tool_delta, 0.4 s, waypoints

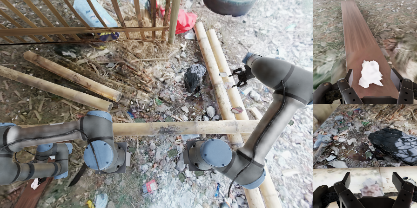R 577 1054 597, -73 68 -9, -12 0 99, 84. L -807 1156 -101, -43 57 -70, -85 1 53, 75. Camera 1272, 0 93 36, 100 0 0

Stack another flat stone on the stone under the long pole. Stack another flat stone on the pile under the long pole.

R434502503490499510499 L500500500500500500499
